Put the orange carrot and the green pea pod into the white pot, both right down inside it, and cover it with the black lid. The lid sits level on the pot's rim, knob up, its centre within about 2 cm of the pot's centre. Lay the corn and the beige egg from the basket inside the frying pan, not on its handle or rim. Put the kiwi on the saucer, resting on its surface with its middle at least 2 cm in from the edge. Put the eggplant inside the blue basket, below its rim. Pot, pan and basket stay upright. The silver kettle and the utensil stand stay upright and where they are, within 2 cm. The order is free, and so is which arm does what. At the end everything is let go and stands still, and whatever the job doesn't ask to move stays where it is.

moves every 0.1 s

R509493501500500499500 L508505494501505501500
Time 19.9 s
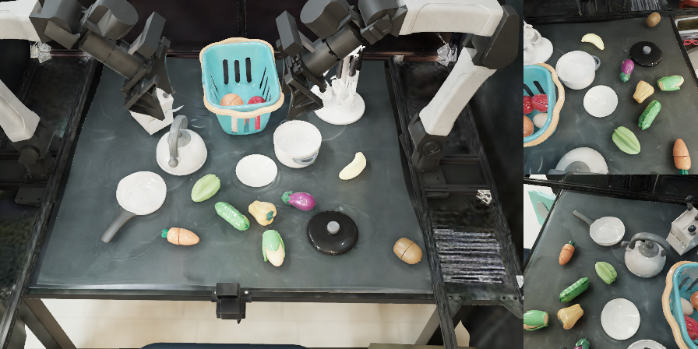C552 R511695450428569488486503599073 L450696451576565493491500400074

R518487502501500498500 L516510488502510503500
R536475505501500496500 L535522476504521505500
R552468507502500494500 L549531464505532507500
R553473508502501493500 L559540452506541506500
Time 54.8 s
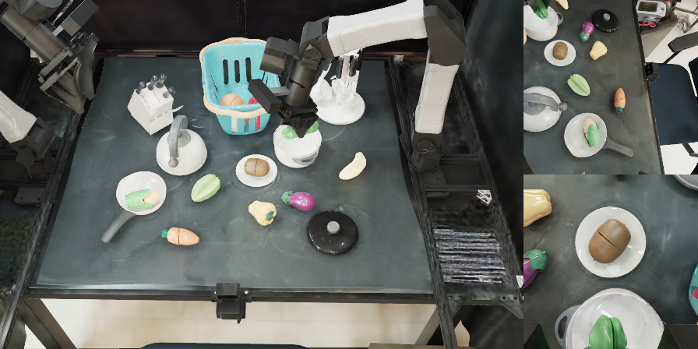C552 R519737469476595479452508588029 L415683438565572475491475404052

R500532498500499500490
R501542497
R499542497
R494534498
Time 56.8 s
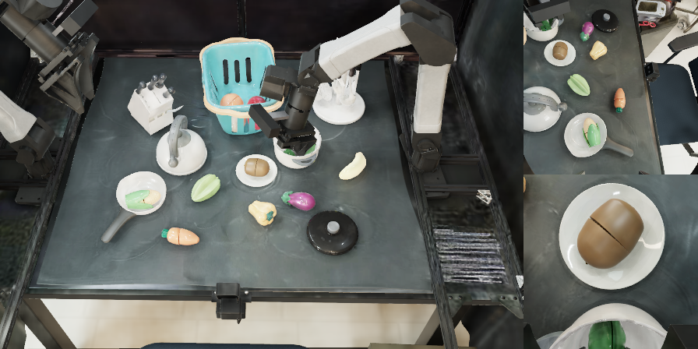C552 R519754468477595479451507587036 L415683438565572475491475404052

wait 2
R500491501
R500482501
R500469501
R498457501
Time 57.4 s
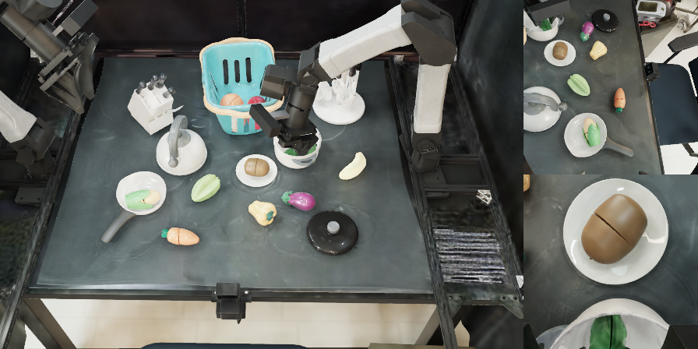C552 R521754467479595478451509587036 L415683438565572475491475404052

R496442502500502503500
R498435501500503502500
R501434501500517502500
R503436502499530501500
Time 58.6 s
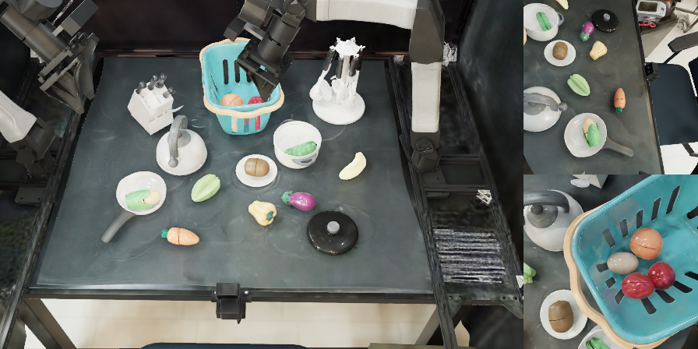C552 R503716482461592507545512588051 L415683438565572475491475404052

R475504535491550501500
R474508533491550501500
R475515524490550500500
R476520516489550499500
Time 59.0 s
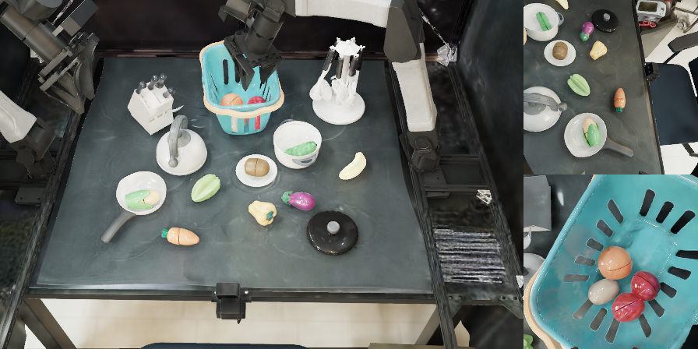C552 R494721491467593517581518556051 L415683438565572475491475404052

R479528506490547497500
R480533500491545495500
R485530498494534496500
R489524497496523498500
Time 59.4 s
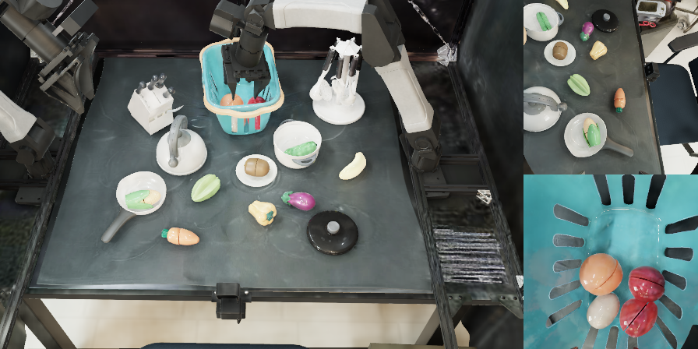C552 R489732492480596520597516519051 L415683438565572475491475404052

R494510497498513500500
R497502499499508501500
R498501501500504501500
R498502501
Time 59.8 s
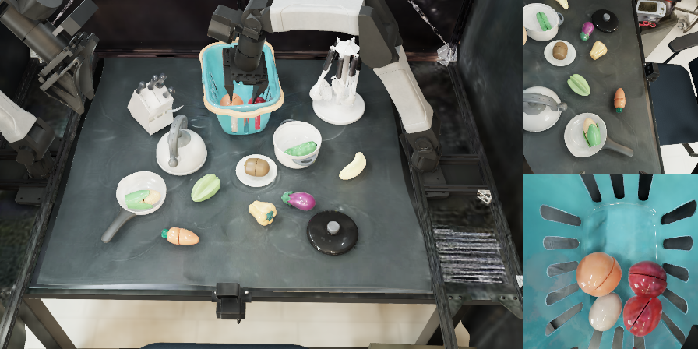C552 R488734491481596520598517511051 L415683438565572475491475404052

R498501501
hold
hold
hold
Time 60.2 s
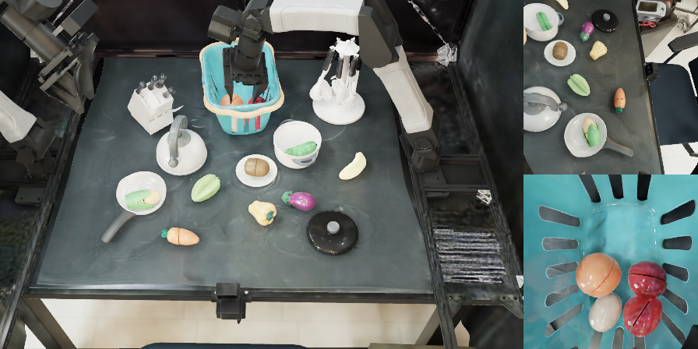C552 R488734491481596521598517511051 L415683438565572475491475404052

R497508500498502499500
R495516500497504498500
R492531499494506497500
R489541498491508496500
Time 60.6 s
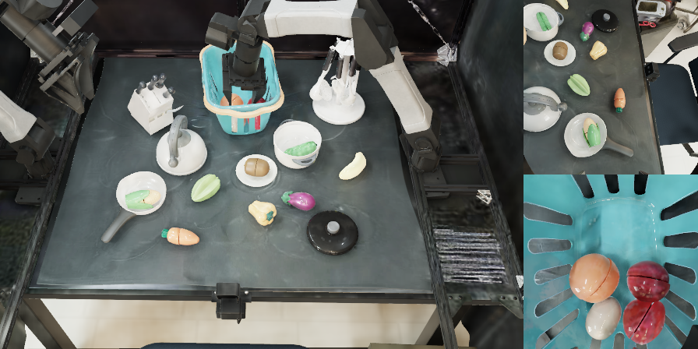C552 R488740491485597519599514507051 L415683438565572475491475404052

R488541497492506498500
R489536498494504500500
R492527501497502502500
R499530501
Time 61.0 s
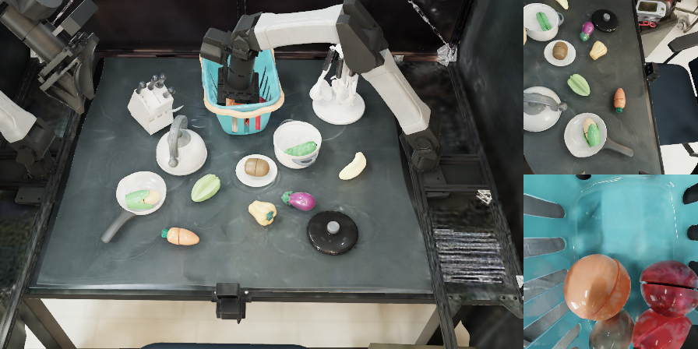C552 R484750490485598515599515502051 L415683438565572475491475404052

R500523501
R501515501
R502512500
R503512500
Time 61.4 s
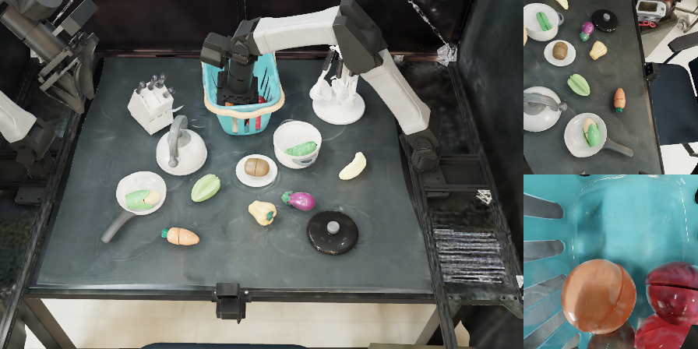C552 R483752490484598515599516502051 L415683438565572475491475404052

R504511500
R504511499498500497500
R504510499498500497500
R504510499498500497500
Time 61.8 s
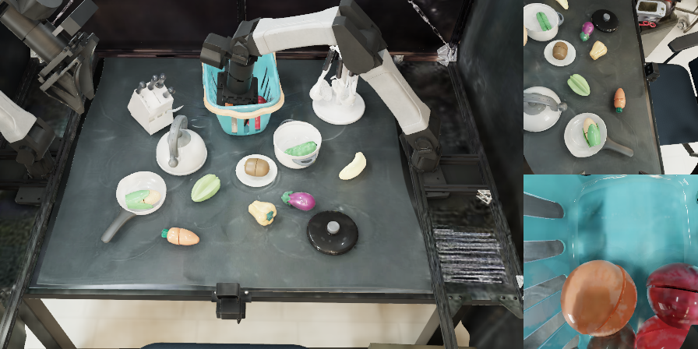C552 R483753490484598515599516502051 L415683438565572475491475404052

R504509499
R505507500
R505505499
R505504499500500498479
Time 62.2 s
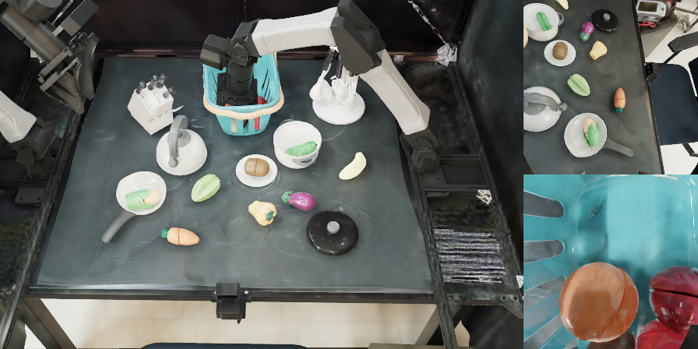C552 R483754490484598514599516501046 L415683438565572475491475404052

R505504500500500498479
R504502500500500498490
R505502500500500498493
R505502500500500498493
R505502500500500498493
R504502500
R504502500
R504501500
R504501500
R503494499
R502485498
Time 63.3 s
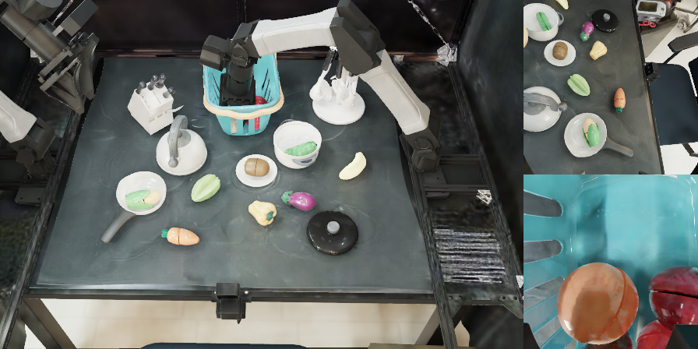C552 R483754490485598514599515501037 L415683438565572475491475404052

R501473498
R497461497
R491450497
R488444497501500505490
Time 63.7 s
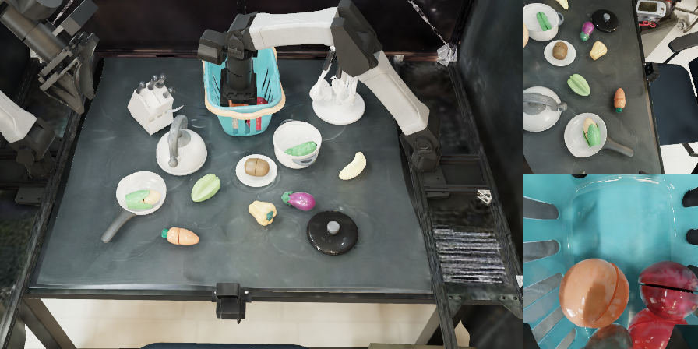C552 R484748490490599513600510501037 L415683438565572475491475404052

R487441496501500505490
R489441494501500504504
R494459496500497502500
R501478496500495500500
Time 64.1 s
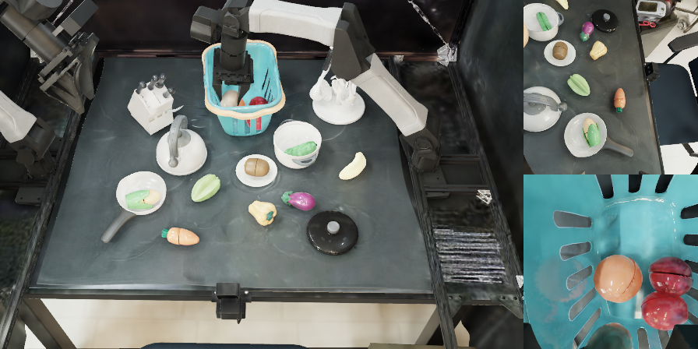C552 R481735491488598514599512501036 L415683438565572475491475404052

R515469499501486503500
R521451503504478509500
R521429501509468517500
R514405502514463527500
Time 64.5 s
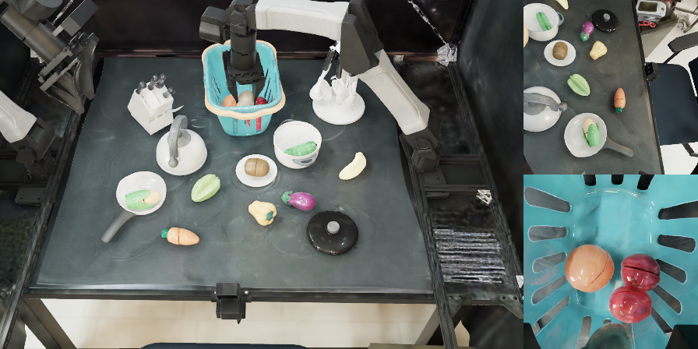C552 R492731490492599511598506520036 L415683438565572475491475404052

R493409492517458531500
R476428482520455528500
R456462468521454521500
R444487454521453515500
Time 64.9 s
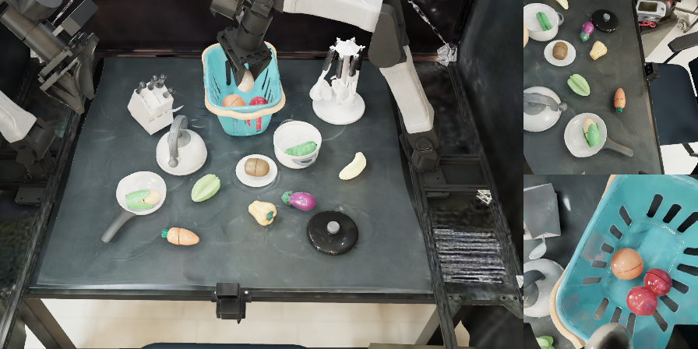C552 R489715484467593517579517559036 L415683438565572475491475404052

R436498447521454514500
R431502447522456514500
R429494452522457518500
R429484454522458521500
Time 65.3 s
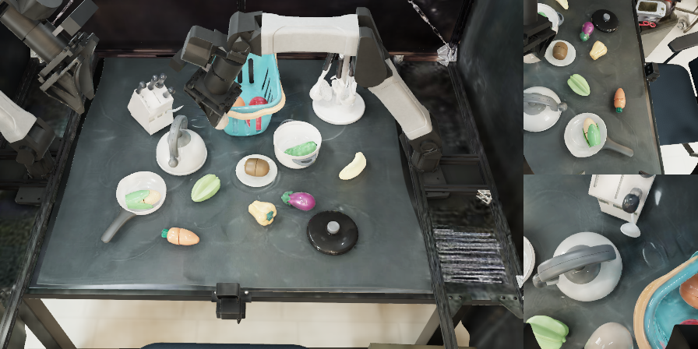C552 R473726466459590514542505591036 L415683438565572475491475404052

R433476458521458523500
R434472460521458524500
R437475463521458523500
R439478466522458523500
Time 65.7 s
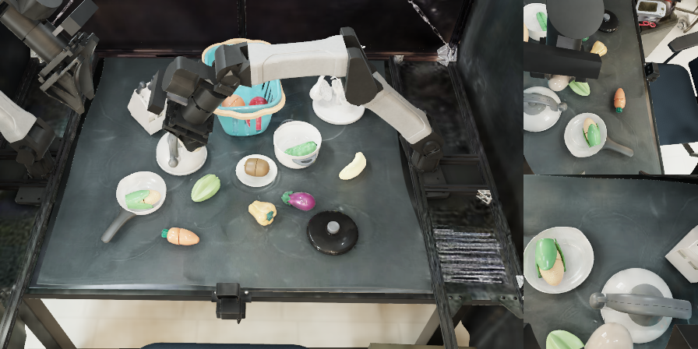C552 R458729453445583509501490599036 L415683438565572475491475404052

R441486468522458521500
R442492468522457520500
R444501471520459519500
R445505473518461518500
